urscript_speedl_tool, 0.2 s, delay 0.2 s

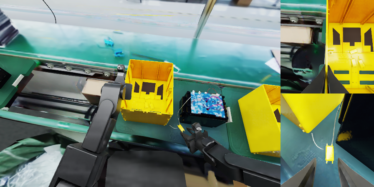R 216 635 132, -39 66 65, 86 1 51, 39. L -84 514 303, 7 84 54, 99 0 -13, 3. Base. Camera 667, -1 88 48, 100 1 0

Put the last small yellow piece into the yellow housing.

speedl(in_tool([0.005, -0.005, 0.035, 0.00, 0.00, 0.00]), a=5) # right
rq_move(153) # right
speedl(in_tool([0.000, 0.000, 0.000, 0.00, 0.00, 0.00]), a=5) # left
rq_move(255) # left
set_base([0.000, 0.000, 0.00])
